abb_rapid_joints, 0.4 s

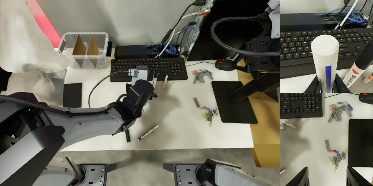R joints -12 77 98 -84 -6 -12, 276 -271 315, 46 1 -89, 2 -100 0, 44. L joints -45 98 37 34 -31 -21, 359 -10 111, 90 -19 -39, -15 -98 11, 15. Camera 53 5 572, 47 0 -88, 0 -100 0
T_ROB_R: MoveAbsJ [-11.7,77.3,97.5,-83.7,-5.9,-11.7], vmax, fine, tool0;
T_ROB_R: g_MoveTo 43.6;
T_ROB_L: MoveAbsJ [-45.3,97.8,37.4,33.6,-30.8,-21.4], vmax, fine, tool0;
T_ROB_L: g_MoveTo 15.0;

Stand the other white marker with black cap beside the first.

T_ROB_R: g_MoveTo 44.3;
T_ROB_L: MoveAbsJ [-43.4,110.1,37.5,48.7,-29.2,-11.5], vmax, fine, tool0;
T_ROB_L: g_MoveTo 8.9;
